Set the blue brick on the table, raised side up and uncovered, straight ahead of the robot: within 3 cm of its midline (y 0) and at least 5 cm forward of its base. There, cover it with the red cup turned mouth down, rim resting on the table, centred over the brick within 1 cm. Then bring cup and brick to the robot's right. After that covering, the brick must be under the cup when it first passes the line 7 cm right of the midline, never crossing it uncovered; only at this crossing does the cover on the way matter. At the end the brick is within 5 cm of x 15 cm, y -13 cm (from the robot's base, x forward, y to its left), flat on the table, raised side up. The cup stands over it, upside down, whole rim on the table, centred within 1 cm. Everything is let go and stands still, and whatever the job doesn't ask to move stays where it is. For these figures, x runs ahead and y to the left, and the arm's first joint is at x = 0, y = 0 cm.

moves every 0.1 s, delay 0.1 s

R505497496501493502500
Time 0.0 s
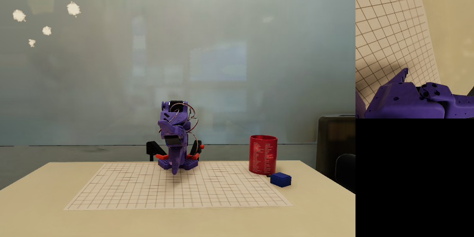C507 R498544379496582443527556578115

R509496493503486505500
R519494488507473509487
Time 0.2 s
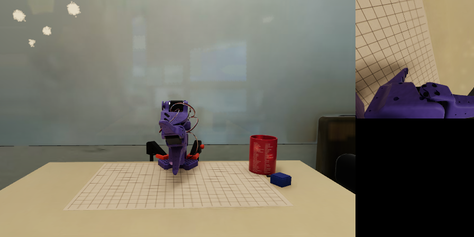C507 R499543378497582443523556580115

R527493485511463513487
R533495488513457515479
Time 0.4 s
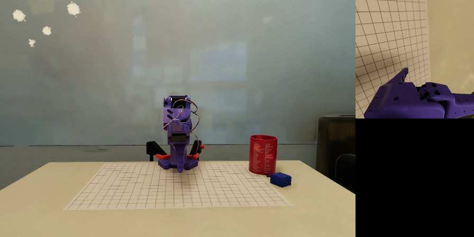C507 R503541375503585447501553585109

R536496491514455515486
R540498495513453515480
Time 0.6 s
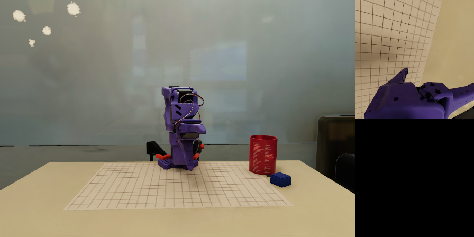C507 R511540372510589456469545584097

R543501498512451515486
R544503503510450515480
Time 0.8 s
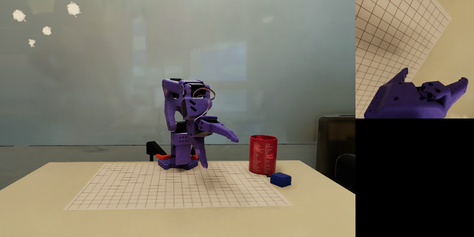C507 R519538370514593466438535570085

R545503506509449514487
R546505512509449514487
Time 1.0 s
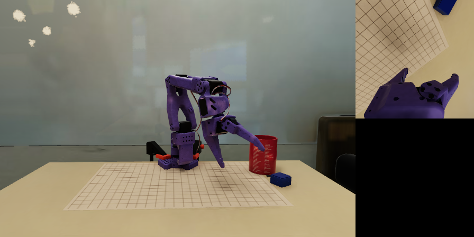C507 R529538371514596477414524545074

R546508516508449513493
R543511522508451513495
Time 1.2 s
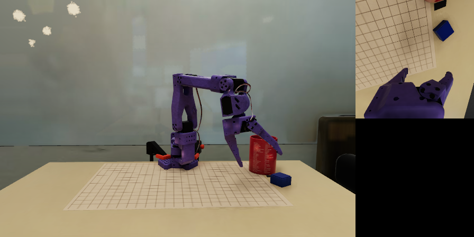C507 R539539373512598487402514511067

R540512524508453512500
R528510520506465509500
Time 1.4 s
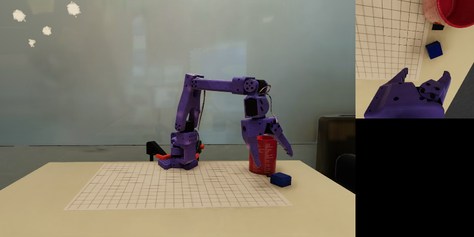C507 R549540378507600495403506476064

R517508514504478506500
R507504505502490503500
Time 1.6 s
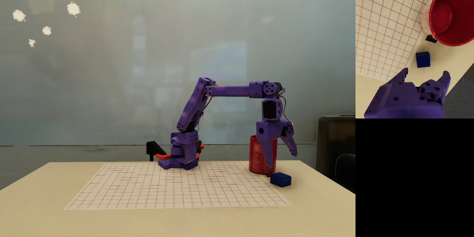C507 R554542381503600498410502457064

R501502499501497501500
R498502498
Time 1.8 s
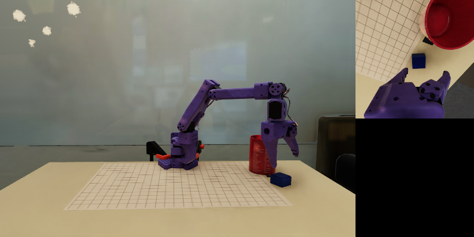C507 R556542382502600499412502452064

R497503499
R497503500
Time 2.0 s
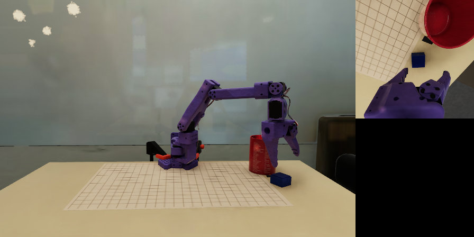C507 R556542382503600499412502452064

R498502500
R498502500
R498502500
R498503501
R497503501
R498502500
R499502499
R498502500
R497503500
R498503500
R498502499
R498502500
R498502500
R497503500
R497503500
R498503500
R498502500
R498502500
R498502500
R498502500
R498502500
R498502500
R498507500500499501500
R499511499
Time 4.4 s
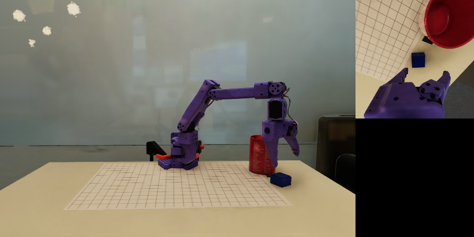C507 R556542382502600499412502452064

R498519499
R497524499
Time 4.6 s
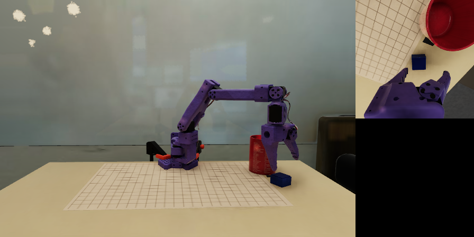C507 R556545382502600499412502452064

R497522502501498502489
R499518504502497503489
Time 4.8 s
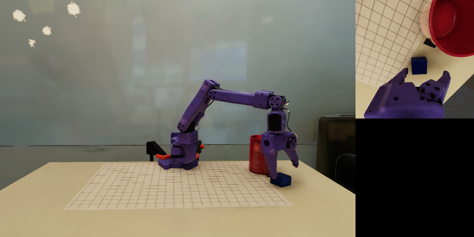C507 R556549382503600499412502452063

R502510504501497502485
R504505504501496501491
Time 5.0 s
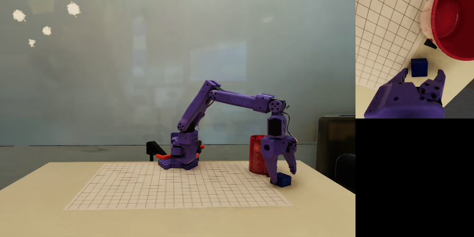C507 R556551382502600499413501452053

R501501501500498501460
R498501499501500501460
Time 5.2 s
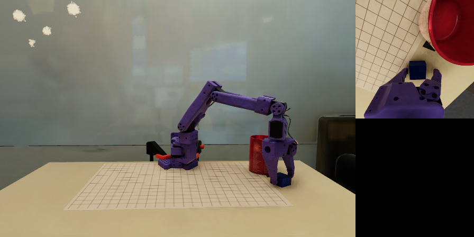C507 R557552383502600499413501450042

R497501499501500501464
R498501499500499501471
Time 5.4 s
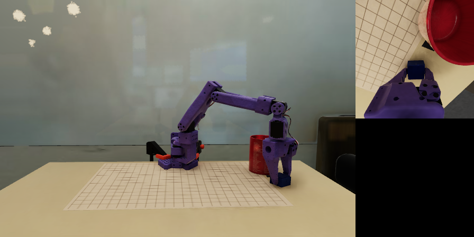C507 R557552383502600499413501450031

R498492499500499500471
R498483499500499500471
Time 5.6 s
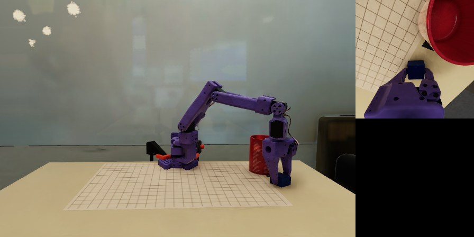C507 R557552383501600500413501450031

R498479499
R498480498
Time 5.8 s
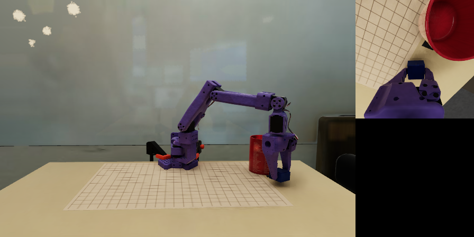C507 R557548383501600500413501450031

R499490499
R501498500501498501490
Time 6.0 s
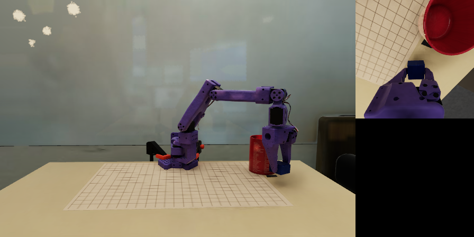C507 R557544383502600499413501450031

hold
R498503500
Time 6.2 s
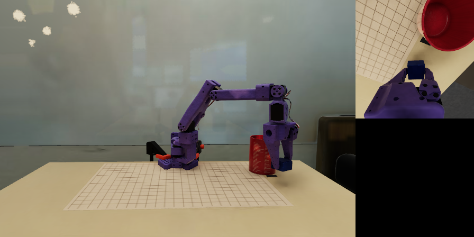C507 R557543383503600498413502450031

R498503500
R498503500
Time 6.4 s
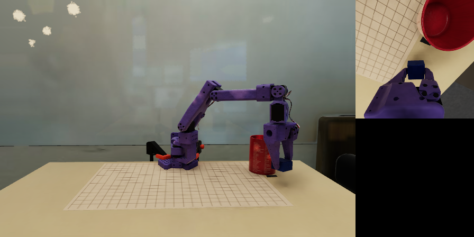C507 R557543383503600499413502450031

R498502500
R497503500
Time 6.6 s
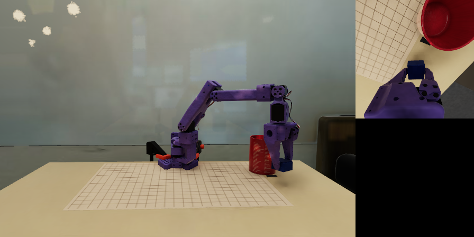C507 R557543383503600499413502450031

R497503500
R498502500
R498502500
R497502500
R498502500
R498502500
R498502500
R498502500
R498502500
R498502499
R498501499
R498502500
R498502500
R498502500
R498502500
R498502500
R498502499
R497502500
R497503500
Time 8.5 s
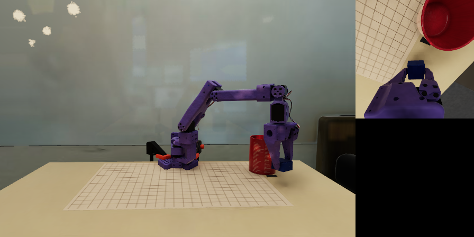C507 R557543383503600499413502450031

R493503491501502501490
R489502482500504500490
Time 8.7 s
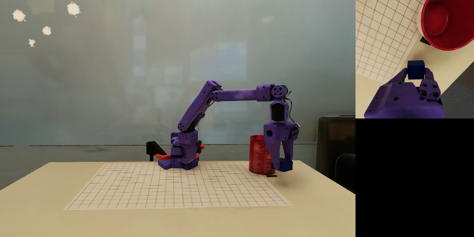C507 R557543383503600499414502450031

R479502469500509500490
R471503459499512500490
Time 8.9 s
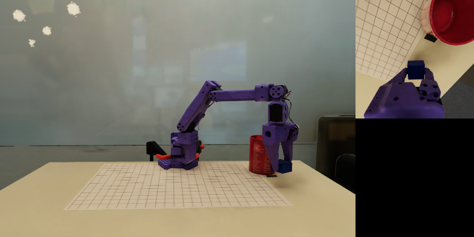C507 R555543379503600498412502453031

R462504456499513500490
R457504458499514500490
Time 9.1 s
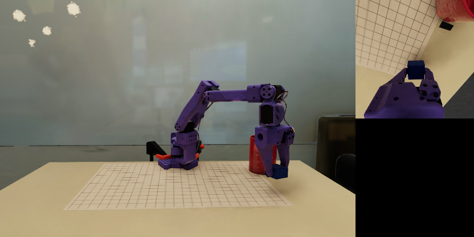C507 R548543370503600497407502462031

R451505462500515501490
R449506467500514501490
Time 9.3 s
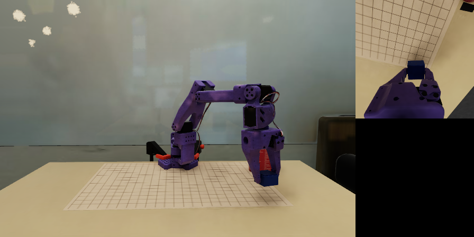C507 R539543361503600496404501473031

R445507473501514501490
R443507477501514501490
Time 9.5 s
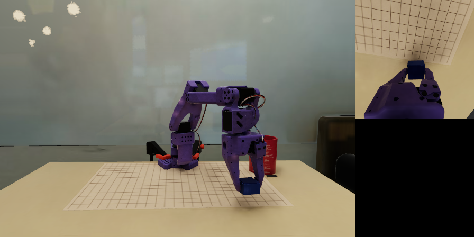C507 R528544355501600496401501483031

R441507483500514501490
R440507488500514501490
